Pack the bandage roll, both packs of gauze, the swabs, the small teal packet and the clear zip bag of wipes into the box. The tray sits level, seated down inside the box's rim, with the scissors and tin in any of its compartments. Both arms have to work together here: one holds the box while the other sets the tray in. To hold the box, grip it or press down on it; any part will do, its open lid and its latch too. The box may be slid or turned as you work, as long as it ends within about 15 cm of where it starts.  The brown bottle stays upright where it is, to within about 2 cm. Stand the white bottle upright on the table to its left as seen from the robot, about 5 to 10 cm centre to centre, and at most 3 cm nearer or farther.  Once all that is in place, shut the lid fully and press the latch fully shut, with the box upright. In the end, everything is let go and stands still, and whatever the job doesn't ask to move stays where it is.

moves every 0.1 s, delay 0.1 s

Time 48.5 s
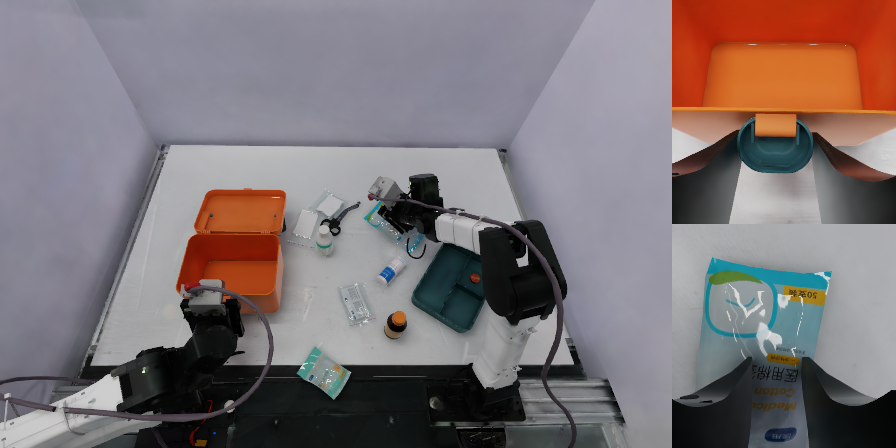C556 R540697393454565561553466577029 L447685318495534594600506503049

R511517498497502494489 L501502499
R511517498497502494490 L501502499
R511517498497502494494 L501502499
R510516498497502494494 L501502499
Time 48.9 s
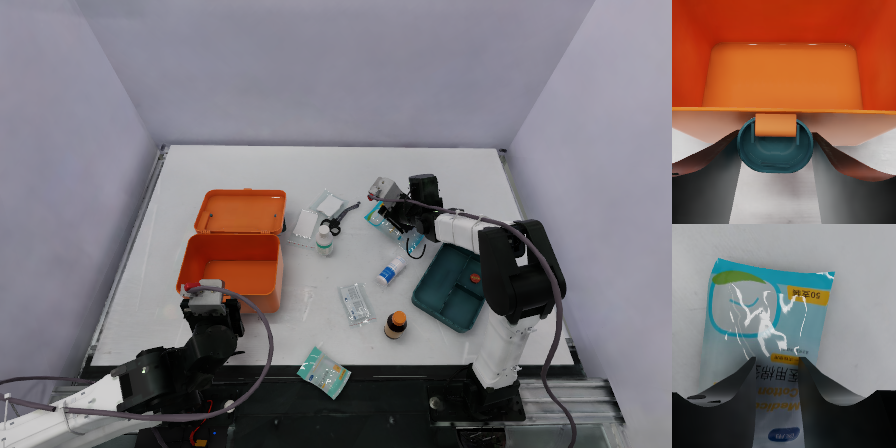C556 R540698393454565561553466577026 L447685318495534594600506503049

R510516497497502494494 L501502499
R510516497497502495504 L501502499
R511516497497502494500 L501503499
R510516497497502495500 L501503499
R510516497497502495500 L501502499
R510516497497502494500 L501502499
R510516497497502494500 L501502499
R509516496497501495500 L501502499
R510516497497502495500 L501503499
R511518497491502498507 L501502499
R510520498484501502500 L501502499
R510522499477501506500 L501502499
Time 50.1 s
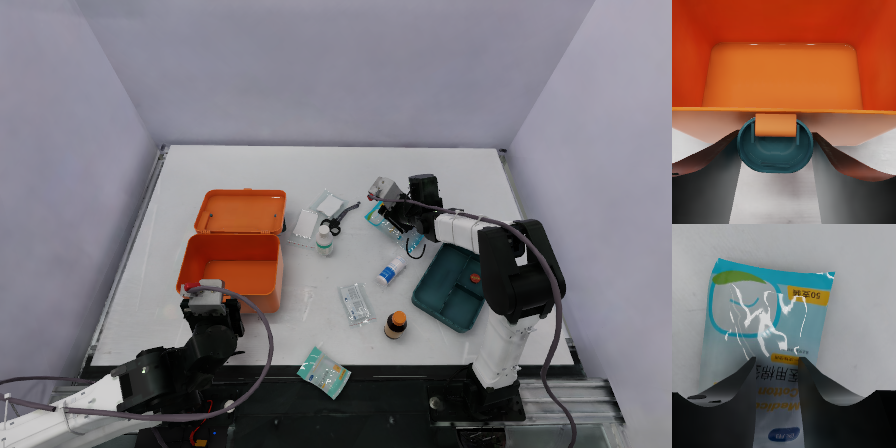C556 R540698393454565560553466577026 L447685318495534594600506503049

R511524496472501510500 L501503499
R513524490468502512500 L501502499
R512523486467502513500 L501502499
R512522484466502514500 L501502499
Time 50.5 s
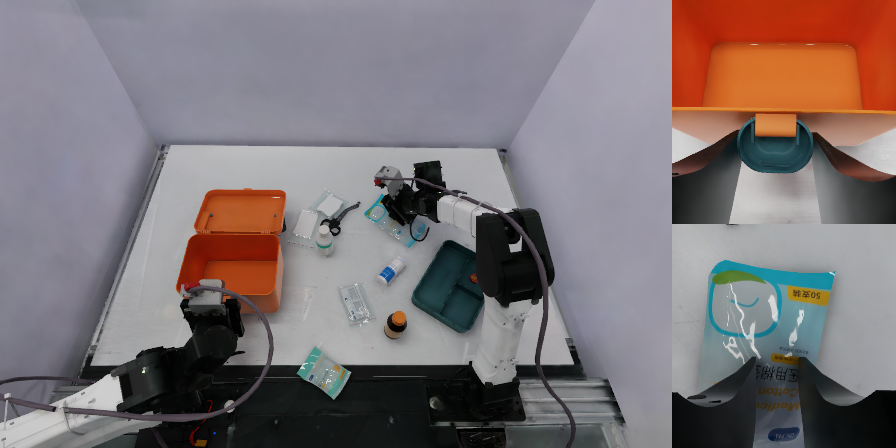C556 R541699399444569546555489583026 L447685318495534594600506503049

R512521483466502515500 L501502499
R511521481465502516500 L501503499
R511521480464502516500 L501502499
R510522478463501517500 L501502499
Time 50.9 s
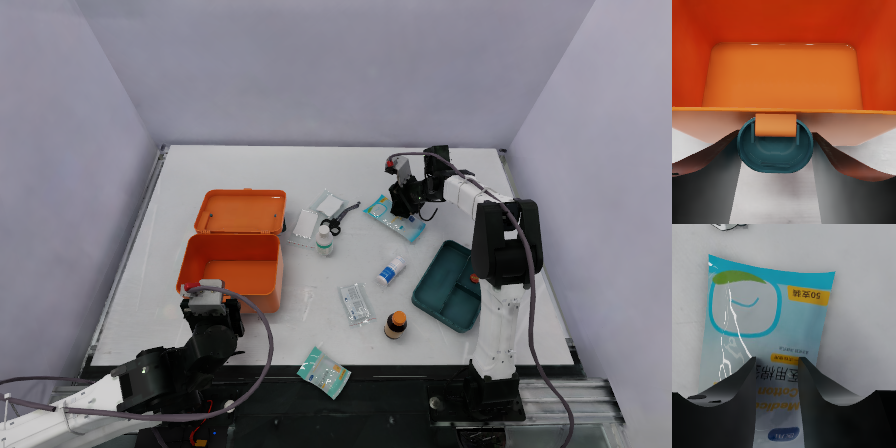C556 R543699402435568533554511584025 L447685318495534594600506503049

R510523477463501517500 L501502499
R510524476464501516500 L501502499
R509525475465500515500 L501502499
R508526473471500509500 L501502499
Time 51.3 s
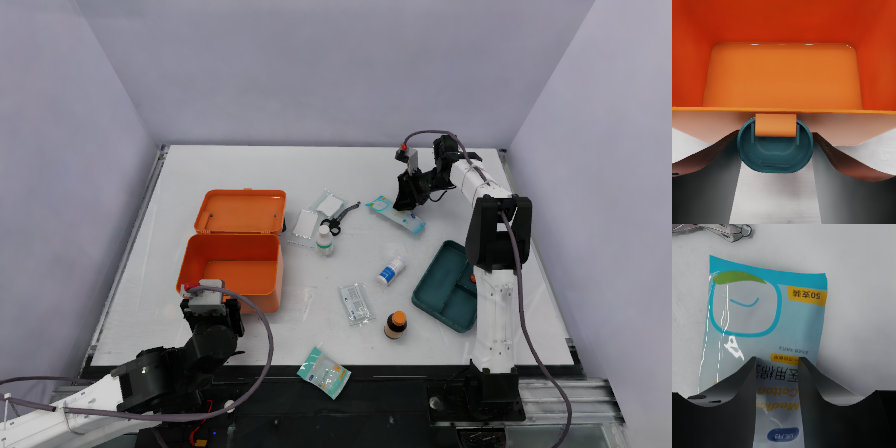C556 R545697406421559516548542577025 L447685318495534594600506503049

R506527472477500504500 L501502499
R506529471481499499500 L501502499
R505529472483499498500 L501502499
R506529473483500498517 L501502499
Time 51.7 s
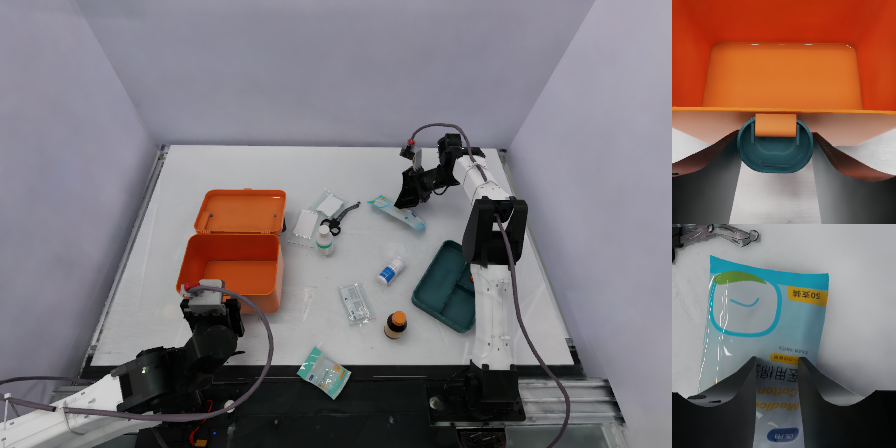C556 R546697406418556513545548575025 L447685318495534594600506503049

R506529473483500497517 L501502499
R506529474484500497513 L501502499
R505521480487500497500 L501502499
R505521480487500497500 L501502499
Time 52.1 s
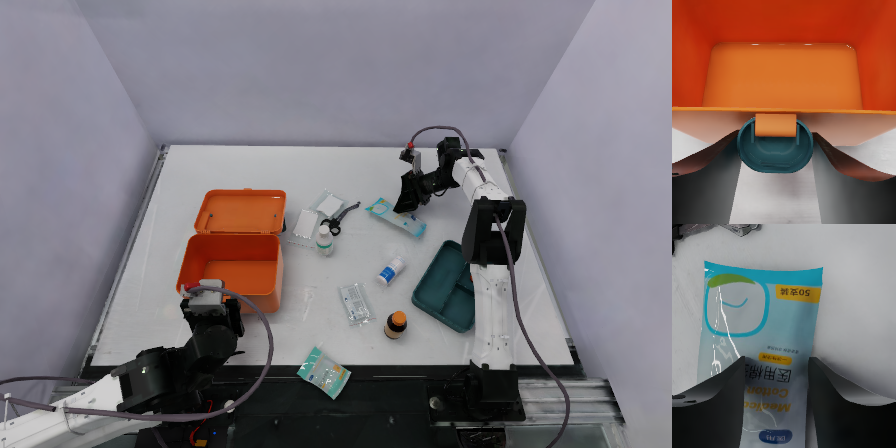C556 R546699404418556511544551574041 L447685318495534594600506503049

R505521480487501497500 L501502499
R505521480487501497500 L501502499
R505521480487501497500 L501502499
R505521480487501497500 L501502499
R505521480487501497500 L501503499
R505521480487501497500 L501502499
R505521480487501497500 L501502499
R505521480487501497500 L501503499
R505521480487501497500 L501502499
R506513484493500494523 L501502499
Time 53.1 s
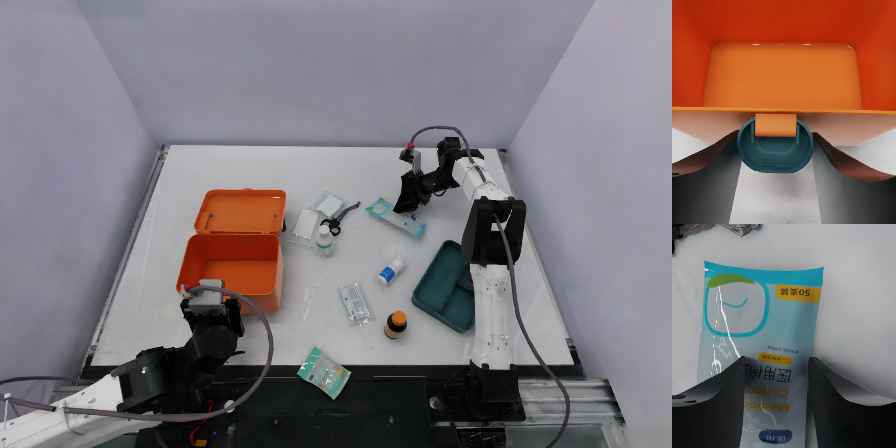C556 R546699404418556510544551574041 L447685318495534594600506503049

R507505488500499490523 L501502499
R510498494507499485517 L501502499
R515493504515499479500 L501502499
R516486509520498478500 L501502499
